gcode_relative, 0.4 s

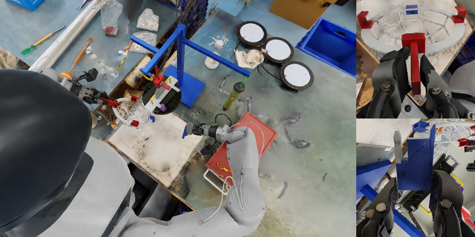R 408 -129 149, -26 86 -44, -64 19 74, 39. L 265 260 213, 37 -76 -54, -60 -63 49, 10. Camera 190 -218 992, 25 18 -95, 58 -81 0

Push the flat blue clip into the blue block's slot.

T1 G91 G1 X-12.8 Y40.0 Z28.7 A9.6 B-12.5 C1.8 S0.0
T2 G91 G1 X30.5 Y-26.6 Z-40.0 A0.4 B-20.0 C0.9 S0.0
